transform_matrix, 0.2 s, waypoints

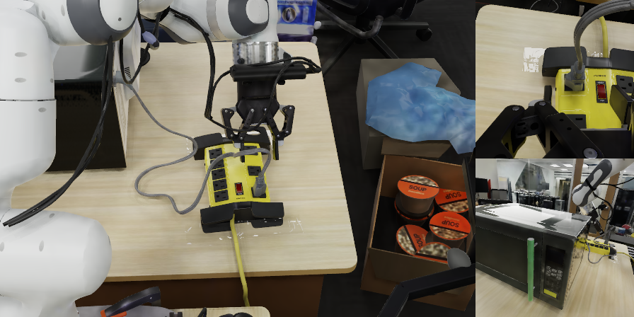R 380 -352 105, -66 0 -75, -9 99 7, 61. Camera -523 -258 1087, 68 -4 -74, -6 -100 0
matrix: -0.748 -0.086 -0.658 0.380 -0.110 0.994 -0.004 -0.352 0.654 0.069 -0.753 0.105; gripper: 0.061

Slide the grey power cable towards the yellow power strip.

matrix: -0.734 -0.087 -0.674 0.399 -0.113 0.994 -0.005 -0.353 0.670 0.073 -0.739 0.153; gripper: 0.060
